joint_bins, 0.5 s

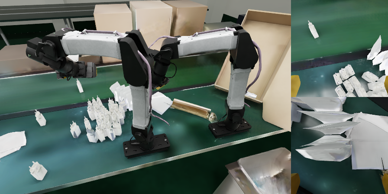R joints 65 104 90 -62 9 30, 189 139 160, 25 17 -95, 56 -83 0, 93. L joints 60 90 88 -69 45 63, 265 442 263, 72 -14 -68, -18 -98 1, 94. Camera -361 305 613, 74 -19 -65, -24 -97 0

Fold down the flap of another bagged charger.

132 136 137 126 128 131 254 128 128 128 128 128 128 255
